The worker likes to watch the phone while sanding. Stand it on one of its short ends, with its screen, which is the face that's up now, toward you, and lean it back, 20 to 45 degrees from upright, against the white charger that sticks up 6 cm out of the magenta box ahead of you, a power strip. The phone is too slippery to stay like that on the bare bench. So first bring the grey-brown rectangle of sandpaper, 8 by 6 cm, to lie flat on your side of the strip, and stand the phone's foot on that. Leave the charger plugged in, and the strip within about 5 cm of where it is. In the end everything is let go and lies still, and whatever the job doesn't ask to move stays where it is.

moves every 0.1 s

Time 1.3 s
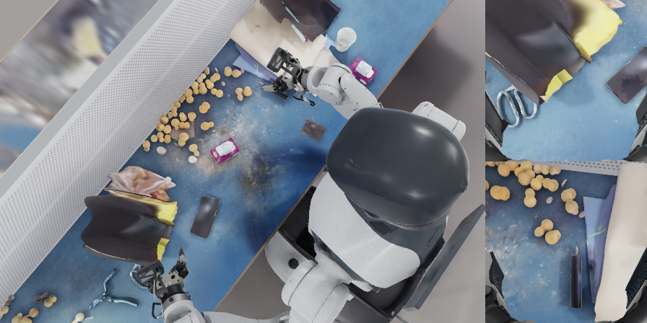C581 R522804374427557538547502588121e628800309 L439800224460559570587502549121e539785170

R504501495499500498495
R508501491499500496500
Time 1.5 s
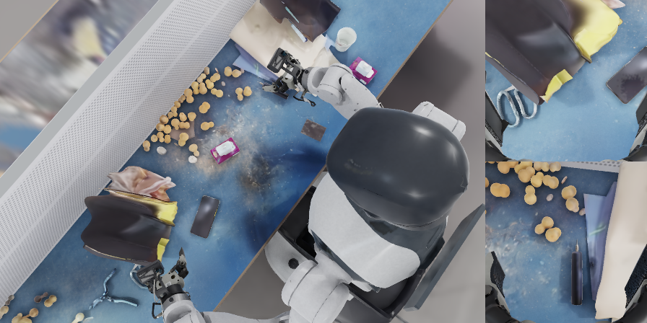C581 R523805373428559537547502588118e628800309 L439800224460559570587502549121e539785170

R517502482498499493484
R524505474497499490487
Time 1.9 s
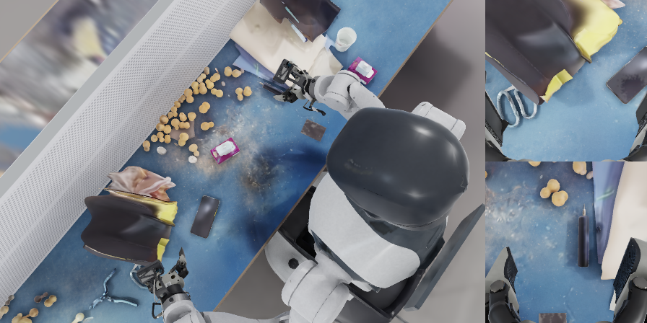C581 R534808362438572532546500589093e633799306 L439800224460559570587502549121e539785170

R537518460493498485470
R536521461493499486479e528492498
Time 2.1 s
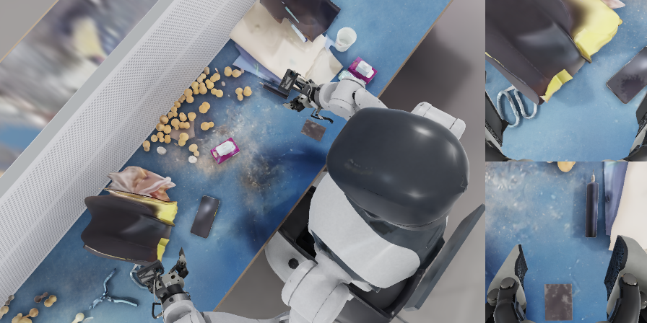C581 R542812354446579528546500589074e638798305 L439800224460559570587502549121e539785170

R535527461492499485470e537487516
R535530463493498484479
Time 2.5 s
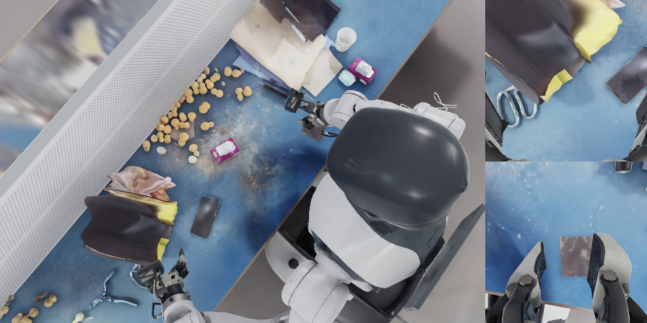C581 R555824338463591517546502589037e653788323 L439800224460559570587502549121e539785170

R529541475495496484487
R525542479495498485500e499485533
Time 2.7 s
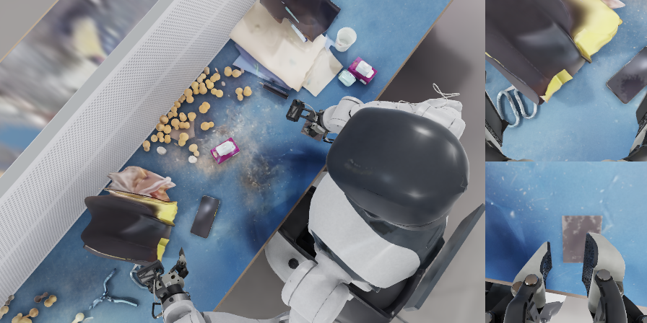C581 R560832332473595512544502590030e654785329 L439800224460559570587502549121e539785170

R517537485495498487500e493492526
R511531494497498490500
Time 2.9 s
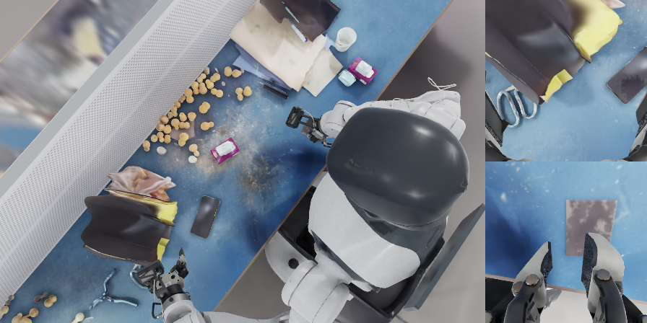C581 R563840330481598508543501590029e653784334 L439800224460559570587502549121e539785170

R505521498498499494500
R503514497498499496500e494497511
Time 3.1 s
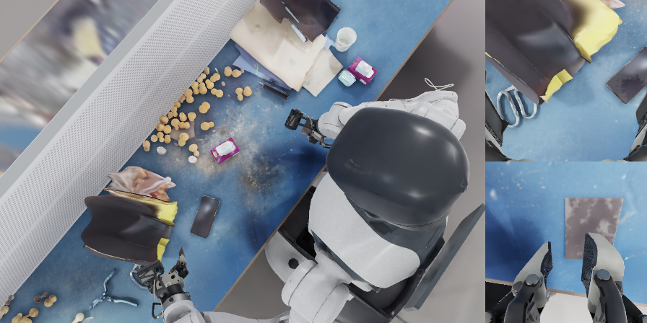C581 R564844329485599506542501591029e652784335 L439800224460559570587502549121e539785170

R501506498e496496512
R501502503
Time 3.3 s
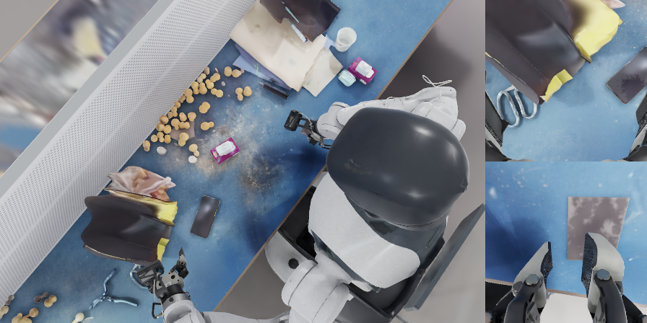C581 R564844328486599506542501591029e651783337 L439800224460559570587502549121e539785170

R501501502
hold
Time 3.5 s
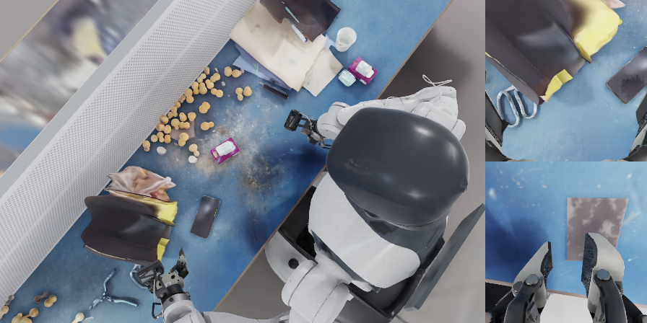C581 R564844329485599506542501591029e651783337 L439800224460559570587502549121e539785170

hold
hold
R501503500
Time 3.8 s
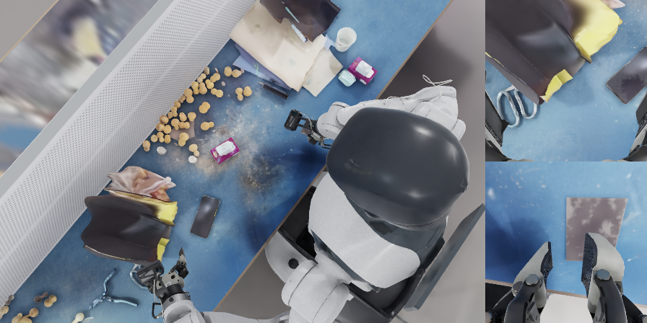C581 R564845329485599506542500591029e651783337 L439800224460559570587502549121e539785170

R501505500
R502506499500501500500
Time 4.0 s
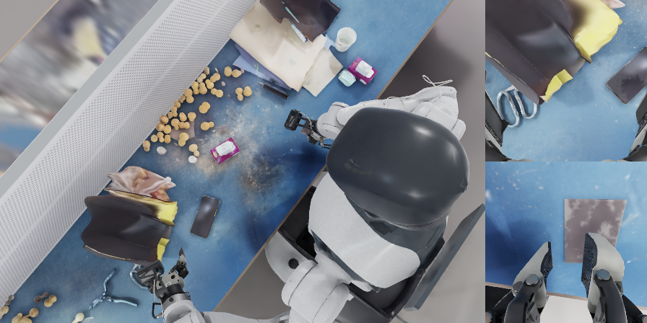C581 R565846329485599507542500591029e651783337 L439800224460559570587502549121e539785170

R502507498e499495509
R501507498e498494512
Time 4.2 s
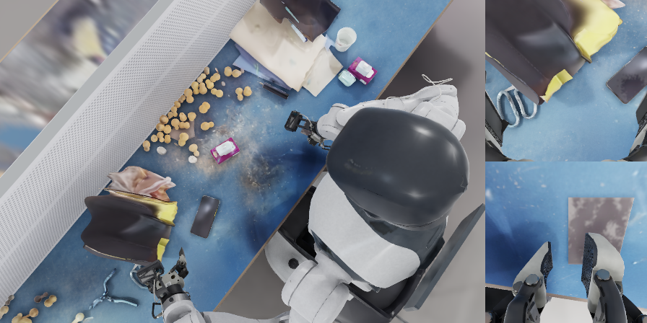C581 R565847328485599506543501590029e651782338 L439800224460559570587502549121e539785170

R502506502
R501506501500501500500
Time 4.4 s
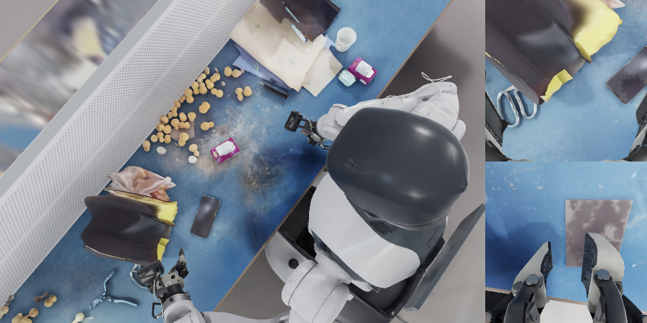C581 R565848329485599506543500590029e651781339 L439800224460559570587502549121e539785170

R501506500
R501507499
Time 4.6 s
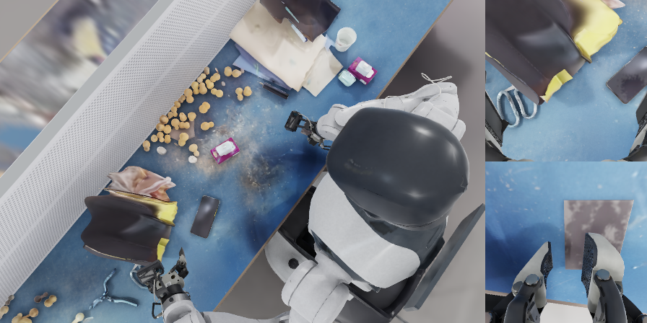C581 R565849329485599507544501590029e651781339 L439800224460559570587502549121e539785170

R501507499e498498505
R501506499e497497507
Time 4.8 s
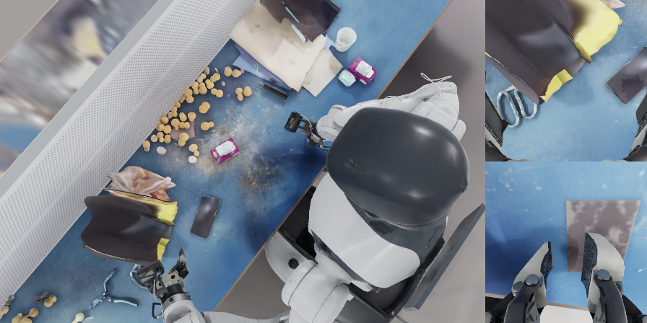C581 R565851328485599506544501590029e651781339 L439800224460559570587502549121e539785170

R501504501
R500504501
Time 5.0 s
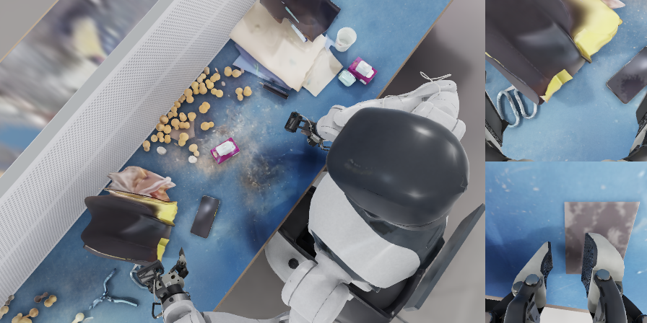C581 R565851328485599506544501590029e651781340 L439800224460559570587502549121e539785170

R500504500
R500500500
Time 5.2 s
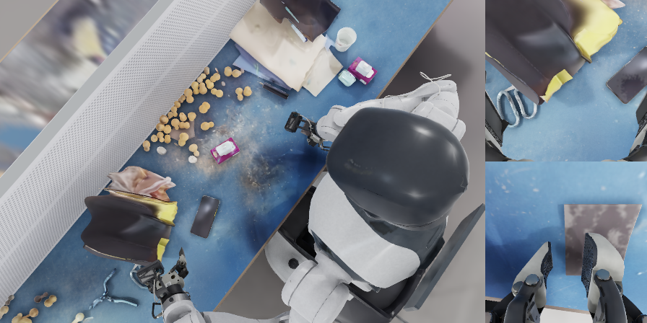C581 R565852329485599506544501590029e651781340 L439800224460559570587502549121e539785170

hold
hold
hold
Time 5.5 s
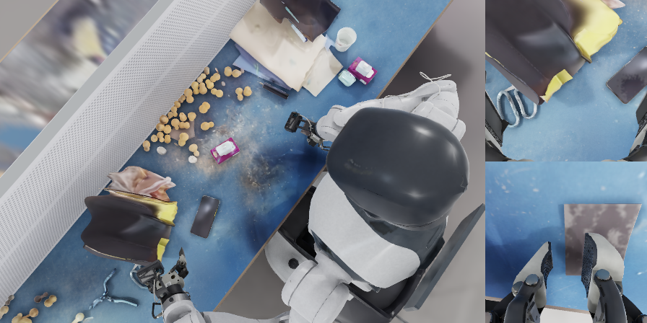C581 R565852329485599506544501590029e651781340 L439800224460559570587502549121e539785170

R500500500500500500471
R500500500500500500471
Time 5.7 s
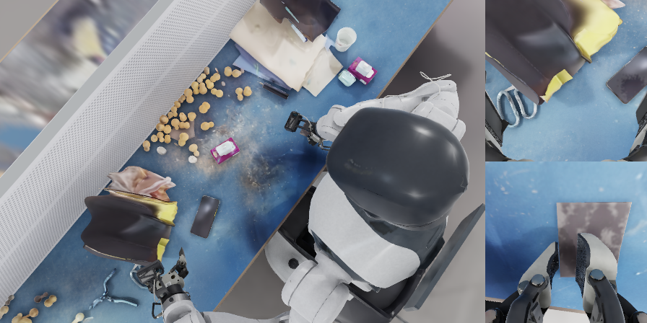C581 R565851329485599506544501590012e651781340 L439800224460559570587502549121e539785170

R501500498500500500484
R501500499500500500492
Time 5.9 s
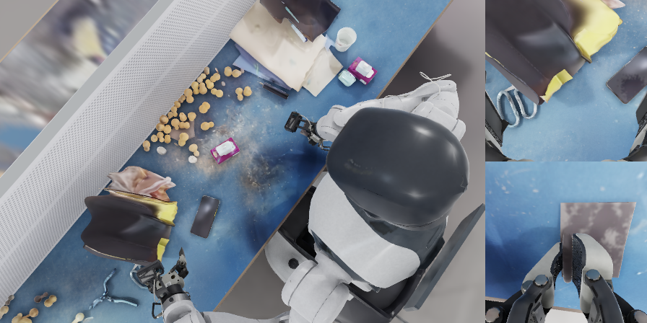C581 R565851329485599506544501590009e651781340 L439800224460559570587502549121e539785170

R500500499500500500492
R500500500500500500492
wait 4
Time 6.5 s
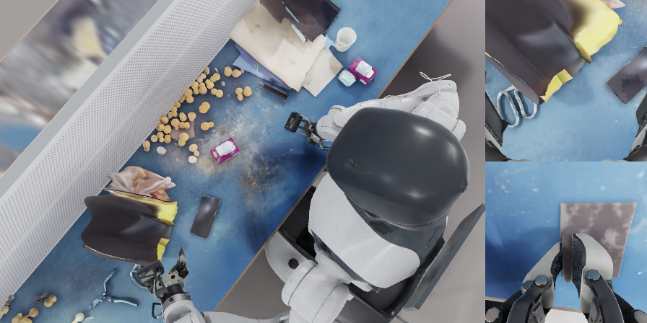C581 R565852329485599506544501590009e651781340 L439800224460559570587502549121e539785170

R498494499500497500492
R495489497500495500492
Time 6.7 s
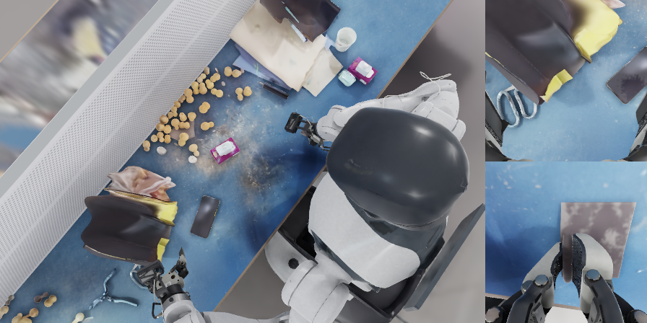C581 R565850328486599505542501591009e650781341 L439800224460559570587502549121e539785170

R486478495501490501492
R480470492501486501492
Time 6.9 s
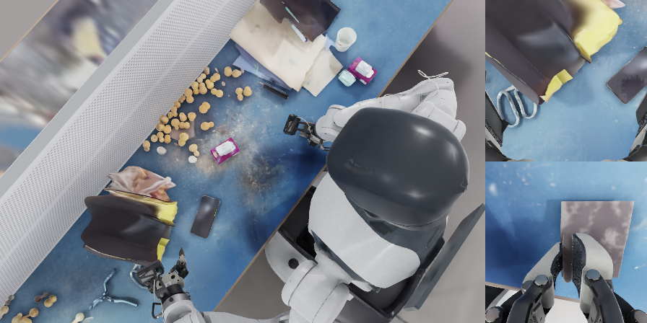C581 R563846326486599504534500594009e647781343 L439800224460559570587502549121e539785170

R464470486500482501492e456497532
R452475480500479502492e434487546
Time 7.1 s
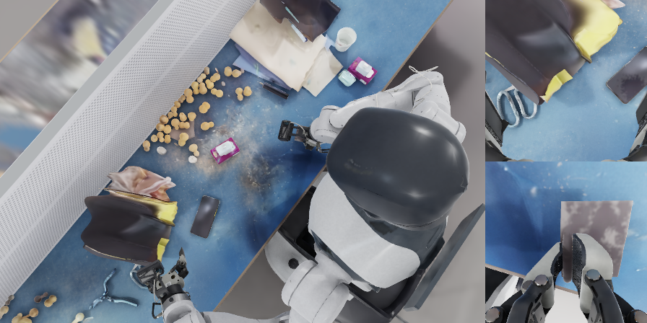C581 R557841321486599500521503598009e638780349 L439800224460559570587502549121e539785170

R446482484503478502492
R444488484503479502492
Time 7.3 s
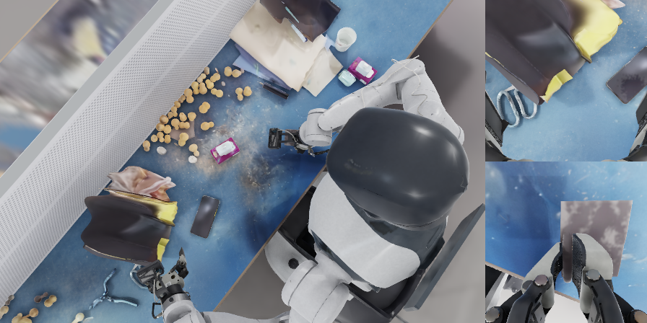C581 R547838317486599500505501600009e624778355 L439800224460559570587502549121e539785170

R443494477501479502492
R444497476501479501492
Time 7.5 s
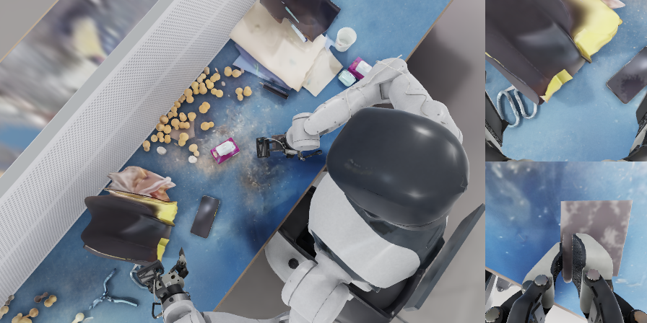C581 R536838313485599498490501599009e612779355 L439800224460559570587502549121e539785170

R446500474500479501492e438494493
R445501474500479501492
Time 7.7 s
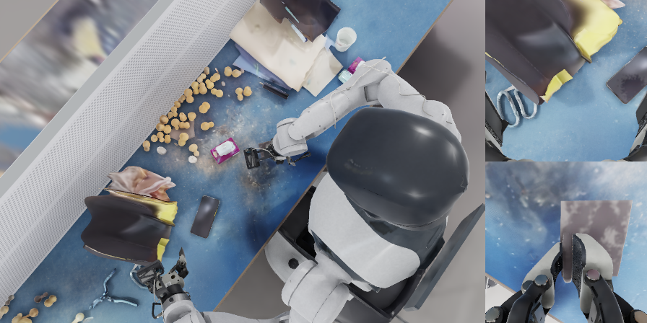C581 R526839307486599495474501597009e600778354 L439800224460559570587502549121e539785170

R448502477501480501492
R451503476500481501492
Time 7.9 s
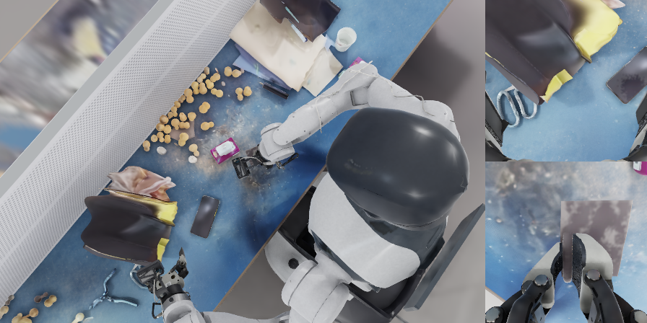C581 R516839303486599493460501592009e590777350 L439800224460559570587502549121e539785170

R460503479500485500492e456483487
R467503484501489500492e462480491
